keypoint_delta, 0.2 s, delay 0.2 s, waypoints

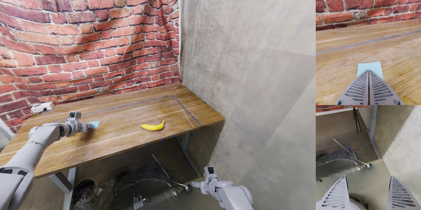R 258 855 388, 2 86 50, 100 -2 0, 119. L -504 625 691, 1 61 79, 100 0 -2, 0. Base. Camera 643, -1 56 83, 100 3 0

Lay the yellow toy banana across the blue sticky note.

R500500500 L495450490540503498457503498 B500500500
